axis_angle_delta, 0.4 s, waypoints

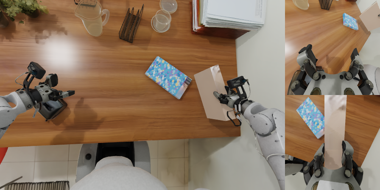R 402 -489 212, 53 24 -81, 36 -93 -5, 51. L 402 239 196, 48 -70 -52, -52 -71 48, 111. Camera 303 16 921, 9 -16 -98, 3 -99 16

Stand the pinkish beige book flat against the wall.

right position: -4.0 -15.9 -0.1; rotation: -0.03 0.04 -1.00 16.0; gripper: 1.1
left position: 0.0 0.0 0.0; gripper: 11.0
